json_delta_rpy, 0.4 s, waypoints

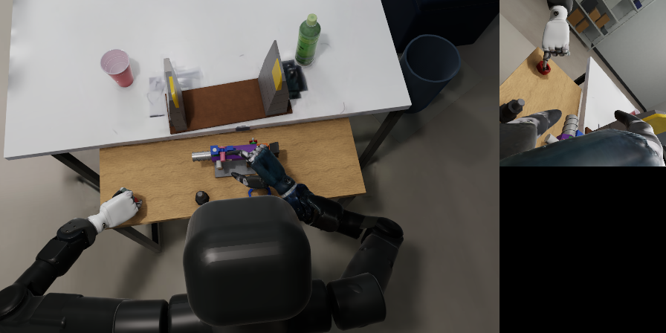R 372 9 179, 11 97 -23, 64 11 76, 55, tips -19 89 158, -25 162 173, -25 101 110, -42 106 103, -57 111 98. L 349 346 -14, 50 11 -86, 17 -99 -3, 64, tips 7 83 167, 3 156 184, 26 102 112, 42 102 104, 58 110 101. Camera 7 -12 1219, 32 -2 -95, -11 -99 -1

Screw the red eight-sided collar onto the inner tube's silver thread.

{"right": {"position": {"x": 17.6, "y": 18.7, "z": -17.5}, "rotation": {"roll": -6.3, "pitch": -7.3, "yaw": -9.9}, "grip": 0.81, "thumb": {"thumb_x": 0.0, "thumb_y": 0.7, "thumb_z": -0.2}, "index": {"index_x": 0.0, "index_y": -0.4, "index_z": 0.0}}, "left": {"position": {"x": 0.0, "y": -0.2, "z": 0.2}, "grip": 0.94, "index": {"index_x": 0.0, "index_y": -0.4, "index_z": 0.0}}}
